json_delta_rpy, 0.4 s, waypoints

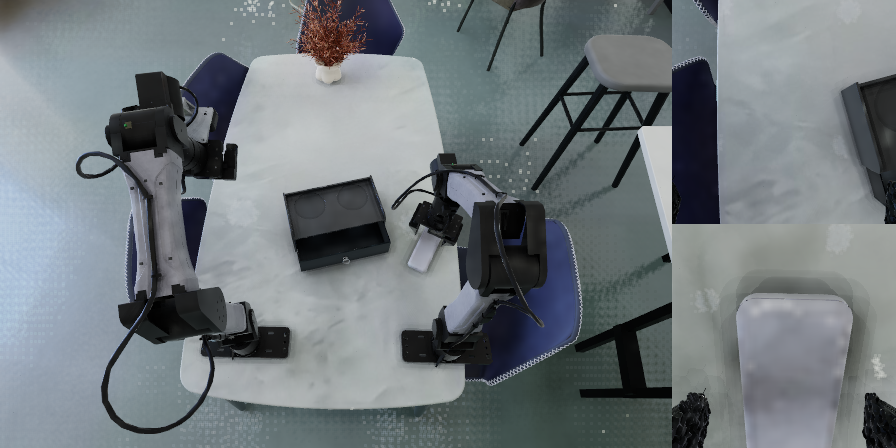R 271 -215 36, 0 2 -100, -45 -89 -2, 72. L 271 275 306, 48 0 -88, -1 -100 -1, 94. Camera -180 6 871, 50 3 -87, 3 -100 -1

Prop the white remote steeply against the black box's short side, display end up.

{"right": {"position": {"x": -2.4, "y": -1.4, "z": -25.3}, "rotation": {"roll": -1.1, "pitch": 0.8, "yaw": 0.0}, "grip": 0.76}}
